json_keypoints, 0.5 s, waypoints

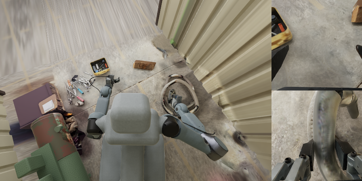R 294 -362 197, 50 8 -86, -6 -99 -13, 32. L 536 220 215, 79 -11 -60, -15 -99 -2, 101. Camera -47 -21 1514, 31 1 -95, 2 -100 0
{"right": {"points": [234.2, -371.4, 300.7, 295.9, -335.6, 200.7, 292.7, -387.4, 193.9]}, "left": {"points": [441.0, 232.9, 287.6, 526.6, 159.6, 214.2, 544.9, 279.6, 216.0]}}

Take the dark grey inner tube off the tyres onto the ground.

{"right": {"points": [179.0, -379.0, 298.9, 238.1, -373.8, 194.1, 233.1, -393.1, 192.2]}}
